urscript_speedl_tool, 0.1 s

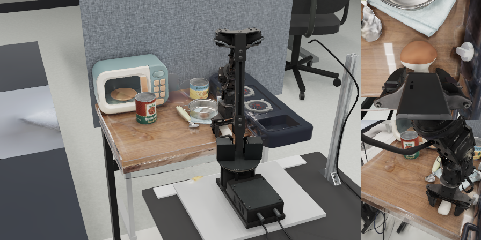R 131 714 1179, -1 100 6, 94 -1 33, 51. Camera 729, 0 50 87, 100 1 0

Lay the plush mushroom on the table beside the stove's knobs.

speedl(in_tool([-0.006, -0.003, -0.098, 0.00, 0.00, 0.00]), a=5)
rq_move(0)
